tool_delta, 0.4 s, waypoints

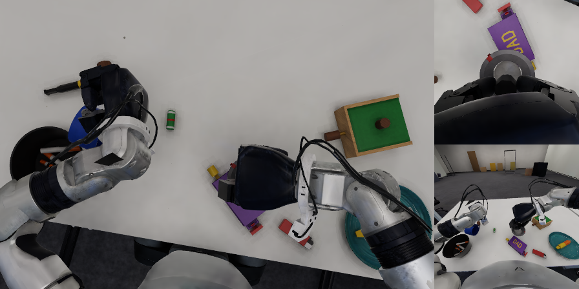R 59 571 -3, 0 100 -2, -99 0 -17, 23, tips -19 64 119, -20 103 119, -53 46 56. L -206 565 121, -86 50 6, 33 46 82, 15, tips 6 73 122, 12 104 121, 51 52 62. Camera 751, 0 99 10, 100 0 0

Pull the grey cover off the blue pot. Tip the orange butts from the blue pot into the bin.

R500500500500500500477t500500500i500500500 L469541475476446501485t500500500i500500500
